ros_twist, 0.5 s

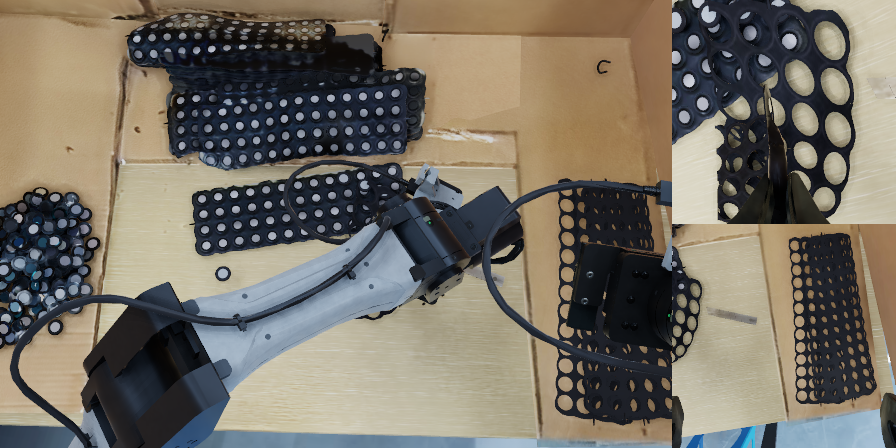R 280 -273 307, 48 1 -88, 2 -100 0, 98. L 347 -69 80, 37 15 -92, -20 -95 -23, 8. Camera 81 -47 836, 36 6 -93, 18 -98 0

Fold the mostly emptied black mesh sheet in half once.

right_twist: {linear: {x: 0.000, y: 0.000, z: 0.000}, angular: {x: 0.00, y: 0.00, z: 0.00}}
right_gripper: {position: 0.098}
left_twist: {linear: {x: 0.000, y: -0.011, z: -0.015}, angular: {x: 0.02, y: 0.00, z: 0.00}}
left_gripper: {position: 0.000}
